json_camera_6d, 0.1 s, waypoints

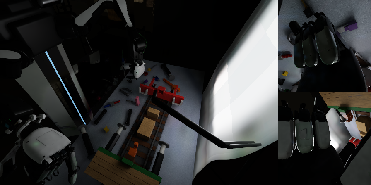R -250 243 387, 18 73 65, -91 -12 39, 95, tips 35 127 69, 35 6 77, 23 74 8, 39 72 -5, 53 72 -17. L -100 -143 925, -88 39 28, 48 70 53, 62, tips 28 -115 74, 29 -28 78, 20 -74 9, 32 -73 -5, 47 -73 -20. Camera 679, 0 -68 -73
{"right": {"position": [-0.250, 0.243, 0.387], "rotation": [-0.365, 0.667, -0.650, -0.914, -0.124, 0.386], "gripper": 0.095, "thumb": [0.035, 0.127, 0.069], "index": [0.035, 0.006, 0.077], "middle": [0.023, 0.074, 0.008], "ring": [0.039, 0.072, -0.005], "little": [0.053, 0.072, -0.017]}, "left": {"position": [-0.100, -0.143, 0.925], "rotation": [-0.016, -0.600, 0.800, 0.481, 0.696, 0.532], "gripper": 0.062, "thumb": [0.028, -0.115, 0.074], "index": [0.029, -0.028, 0.078], "middle": [0.020, -0.074, 0.009], "ring": [0.032, -0.073, -0.005], "little": [0.047, -0.073, -0.020]}}

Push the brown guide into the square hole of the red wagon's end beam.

{"right": {"position": [-0.250, 0.244, 0.386], "rotation": [-0.366, 0.661, -0.655, -0.915, -0.125, 0.384], "gripper": 0.095, "thumb": [0.035, 0.127, 0.069], "index": [0.035, 0.006, 0.077], "middle": [0.023, 0.074, 0.008], "ring": [0.039, 0.072, -0.005], "little": [0.053, 0.072, -0.017]}, "left": {"position": [-0.094, -0.150, 0.926], "rotation": [-0.187, -0.748, 0.637, 0.476, 0.499, 0.725], "gripper": 0.059, "thumb": [0.028, -0.115, 0.074], "index": [0.029, -0.028, 0.078], "middle": [0.020, -0.074, 0.009], "ring": [0.032, -0.073, -0.005], "little": [0.047, -0.073, -0.020]}}
